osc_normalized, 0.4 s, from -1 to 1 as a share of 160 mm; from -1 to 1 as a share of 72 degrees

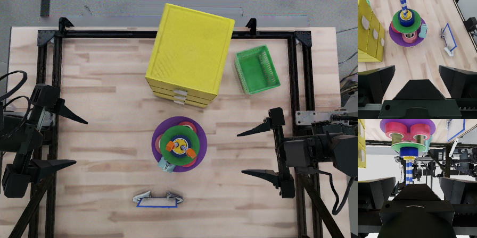R -42 -155 248, -9 93 -35, -100 -10 -1, 78. L -13 205 301, -16 -59 -79, -97 26 1, 78. Camera 1 3 699, 8 -2 -100, 0 -100 2

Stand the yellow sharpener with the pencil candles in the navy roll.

[-0.011, -0.069, 0.034, 0.000, 0.000, 0.000, -0.99, 0.000, 0.000, 0.000, 0.000, 0.000, 0.000, -1.00]
